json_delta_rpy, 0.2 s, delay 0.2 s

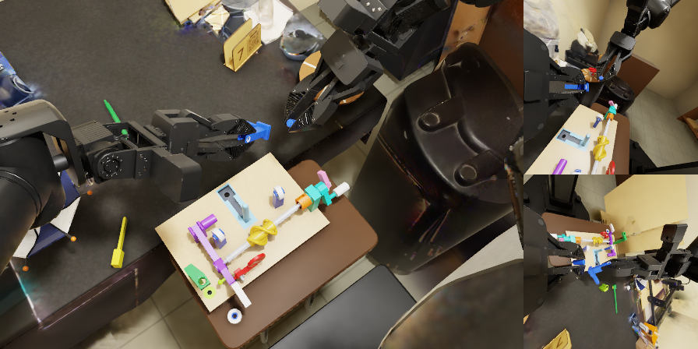R 410 -74 188, 8 69 -72, 99 -14 -3, 13. L 435 -4 182, -12 -84 -53, -42 53 -74, 12. Camera 134 182 787, 35 -24 -91, -58 -82 0

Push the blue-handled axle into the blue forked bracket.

{"right": {"position": {"x": 8.1, "y": -3.5, "z": -5.0}, "rotation": {"roll": 0.8, "pitch": 11.4, "yaw": -9.9}, "grip": 0.00}, "left": {"grip": 0.00}}
